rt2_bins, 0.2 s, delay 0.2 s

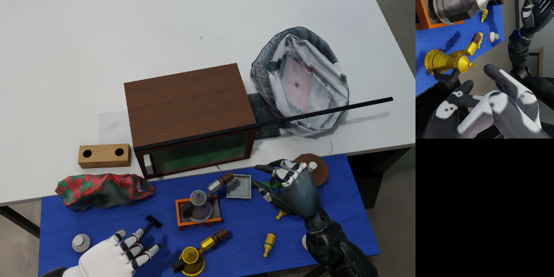R 431 -97 211, 16 98 7, 30 -11 95, 36, tips -75 84 152, -81 140 161, -83 101 130, -110 121 131, -97 103 84. L 314 125 181, 3 -86 -50, -14 -50 85, 27, tips 65 96 155, 69 146 160, 74 111 130, 101 133 132, 88 112 84. Camera 140 38 957, 46 -5 -89, -11 -99 0

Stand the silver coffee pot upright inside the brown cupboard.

0 128 128 128 129 128 128 153 128 128 128 128 128 128 128 128 128 128 128 128 128 128 128 136 123 124 143 106 117 178 128 128 128 128 128 128 128 128 128 128 128 128 128 128 128
